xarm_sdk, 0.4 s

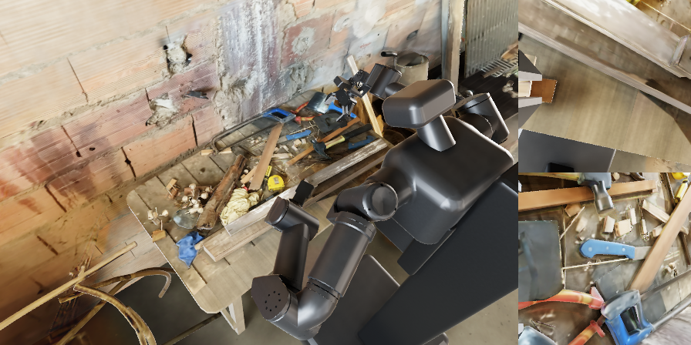R 540 -223 66, 18 62 -76, 97 -24 3, 107. L 200 240 66, 16 -39 -91, -93 -37 0, 16. Camera -222 693 1175, 49 -35 -80, -57 -82 0
right.set_servo_cartesian([540.5, -222.6, 66.2, 177.4, -40.2, 77.9])
right.set_gripper_position(850)
left.set_servo_cartesian([200.0, 239.8, 66.1, 179.9, -25.0, -68.0])
left.set_gripper_position(131)

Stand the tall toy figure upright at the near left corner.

right.set_servo_cartesian([540.5, -222.6, 66.2, 177.4, -40.3, 77.9])
left.set_servo_cartesian([198.1, 247.9, 81.8, 179.9, -25.0, -68.0])
left.set_gripper_position(227)
